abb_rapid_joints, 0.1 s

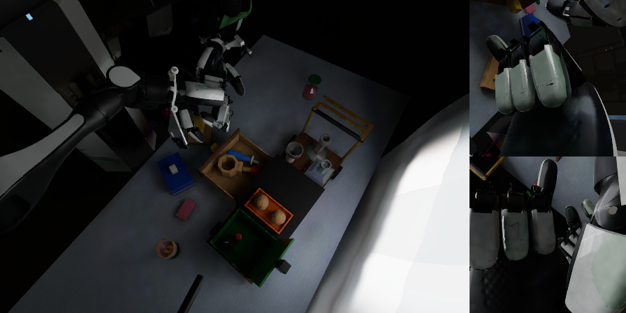R joints -16 -93 39 -84 -51 -15, 327 110 147, 6 6 -100, -50 -86 -8, 50, tips 39 105 69, 40 31 75, 23 74 8, 39 72 -5, 53 72 -17. L joints 102 -51 52 30 -88 145, 274 251 106, 57 -12 -81, -12 -99 6, 56, tips 28 -113 74, 30 -31 78, 20 -74 9, 32 -73 -5, 47 -73 -20. Camera 578 -108 717, -26 32 -91, 77 63 0
T_ROB_R: MoveAbsJ [-16.5,-93.4,39.4,-84.2,-50.7,-15.1], vmax, fine, tool0;
T_ROB_R: g_MoveTo 49.8;
T_ROB_R: Set_thumb [38.7,105.4,69.2];
T_ROB_R: Set_index [39.6,31.0,75.3];
T_ROB_R: Set_middle [23.4,73.7,8.3];
T_ROB_R: Set_ring [38.7,71.8,-4.9];
T_ROB_R: Set_little [52.7,72.4,-16.7];
T_ROB_L: MoveAbsJ [102.2,-51.0,52.1,30.2,-87.7,145.0], vmax, fine, tool0;
T_ROB_L: g_MoveTo 55.8;
T_ROB_L: Set_thumb [28.0,-112.7,74.0];
T_ROB_L: Set_index [29.6,-31.2,77.6];
T_ROB_L: Set_middle [19.5,-73.8,8.9];
T_ROB_L: Set_ring [32.0,-72.8,-4.8];
T_ROB_L: Set_little [47.3,-72.7,-20.0];

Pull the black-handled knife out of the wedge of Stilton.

T_ROB_R: MoveAbsJ [-14.0,-96.1,37.1,-81.4,-56.0,-7.4], vmax, fine, tool0;
T_ROB_R: g_MoveTo 42.1;
T_ROB_R: Set_thumb [38.8,104.1,69.0];
T_ROB_R: Set_index [39.7,32.4,75.1];
T_ROB_L: MoveAbsJ [103.2,-56.7,57.9,38.3,-88.9,150.4], vmax, fine, tool0;
T_ROB_L: g_MoveTo 62.9;
T_ROB_L: Set_thumb [28.1,-112.4,73.9];
T_ROB_L: Set_index [29.7,-31.9,77.5];
